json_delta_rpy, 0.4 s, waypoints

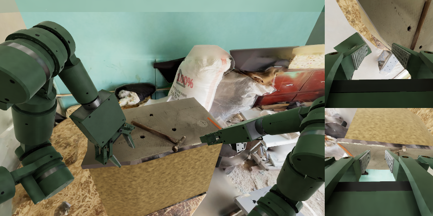R 507 -167 554, 61 28 -74, -43 90 0, 38. L 423 114 564, 20 -14 -97, 84 -49 24, 60. Base. Camera 106 -2 942, 83 0 -55, 0 -100 0

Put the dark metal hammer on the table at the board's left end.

{"right": {"position": {"x": 0.0, "y": -0.2, "z": -0.1}, "rotation": {"roll": 0.0, "pitch": 0.0, "yaw": 0.1}, "grip": 0.43}, "left": {"position": {"x": 0.0, "y": 0.0, "z": 0.1}}, "base": {"forward": 18.8, "left": -8.0, "turn_left": -0.2}}
